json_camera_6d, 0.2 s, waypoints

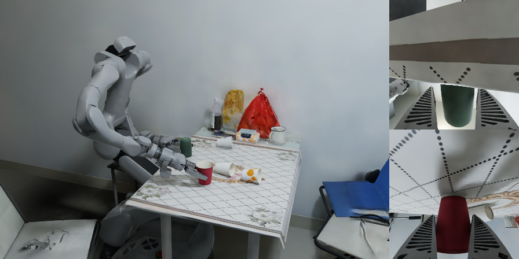R 44 217 1766, 89 40 23, -9 -34 94, 83. L -54 108 2090, 78 14 -61, 62 -28 73, 98. Camera 868, 0 -94 -34
{"right": {"position": [0.044, 0.217, 1.766], "rotation": [-0.454, 0.851, 0.264, -0.089, -0.339, 0.937], "gripper": 0.083}, "left": {"position": [-0.054, 0.108, 2.090], "rotation": [0.066, 0.948, 0.310, 0.624, -0.282, 0.729], "gripper": 0.098}}

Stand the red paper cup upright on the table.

{"right": {"position": [0.044, 0.217, 1.766], "rotation": [-0.453, 0.851, 0.265, -0.088, -0.338, 0.937], "gripper": 0.118}, "left": {"position": [-0.072, 0.099, 2.108], "rotation": [0.013, 0.949, 0.314, 0.596, -0.259, 0.760], "gripper": 0.098}}
